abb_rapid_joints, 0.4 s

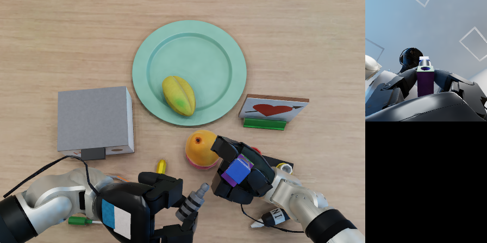R joints -32 -32 42 25 92 14 58, 220 -64 216, -17 21 96, 71 71 -3, 23, tips -7 65 133, -8 96 127, -46 39 61. L joints -47 65 -59 -18 82 -16 72, 163 12 197, 23 -79 -57, -68 -55 49, 21, tips 2 71 124, 3 99 129, 44 45 57. Camera 145 10 728, 27 1 -96, -1 -100 -2
T_ROB_R: MoveAbsJ [-32.2,-31.8,42.0,25.3,91.6,13.7,57.5], vmax, fine, tool0;
T_ROB_R: g_MoveTo 23.1;
T_ROB_R: Set_thumb [-7.0,65.0,133.2];
T_ROB_R: Set_index [-8.1,96.0,127.4];
T_ROB_R: Set_middle [-46.3,39.3,60.8];
T_ROB_L: MoveAbsJ [-46.8,64.9,-58.9,-18.0,81.5,-16.3,71.6], vmax, fine, tool0;
T_ROB_L: g_MoveTo 20.7;
T_ROB_L: Set_thumb [2.0,70.8,123.6];
T_ROB_L: Set_index [2.7,99.2,129.5];
T_ROB_L: Set_middle [44.0,45.3,57.2];

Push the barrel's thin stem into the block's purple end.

T_ROB_R: g_MoveTo 2.3;
T_ROB_R: Set_thumb [-7.0,65.4,133.0];
T_ROB_R: Set_index [-8.3,96.6,127.6];
T_ROB_L: MoveAbsJ [-49.2,57.6,-56.3,-15.4,84.4,-21.9,68.9], vmax, fine, tool0;
T_ROB_L: g_MoveTo 1.5;
T_ROB_L: Set_thumb [2.0,70.7,123.6];
T_ROB_L: Set_index [2.7,99.3,129.5];
